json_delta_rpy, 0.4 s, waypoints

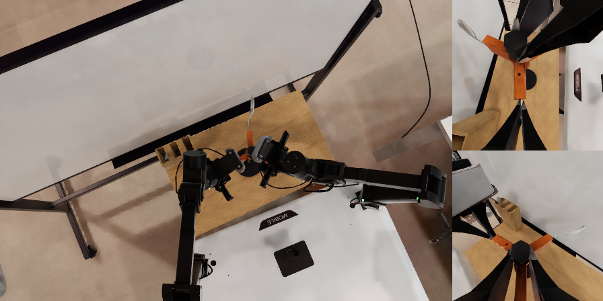R 256 10 189, 63 58 -52, 68 -73 0, 26. L 244 96 158, 12 -61 -78, -98 -18 -1, 3. Camera 99 162 1473, 15 -6 -99, -37 -93 0

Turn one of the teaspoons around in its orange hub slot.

{"right": {"position": {"x": 0.4, "y": 0.7, "z": 4.9}, "grip": 0.00}, "left": {"position": {"x": 0.5, "y": -1.1, "z": 1.0}, "grip": 0.27}}
